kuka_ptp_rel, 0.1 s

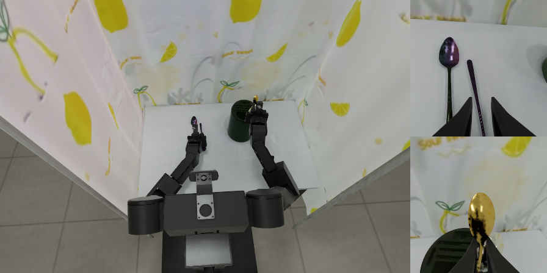R joints -26 27 20 -112 -16 -31 51, 535 -269 294, 98 -9 -18, -10 -100 0, 10. L joints 23 -4 -42 85 23 33 -36, 530 8 59, 83 -23 -50, -16 -97 17, 21. Camera -198 -1 1287, 50 -1 -87, -5 -100 -2

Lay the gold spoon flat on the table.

R: PTP_REL {A1 0.87, A2 0.69, A3 -0.75, A4 -2.02, A5 -0.53, A6 0.63, A7 -3.52}
R: GRIP(0.0)
L: PTP_REL {A1 -1.54, A2 -0.58, A3 0.35, A4 1.74, A5 1.82, A6 -2.63, A7 2.82}
L: GRIP(21.9)
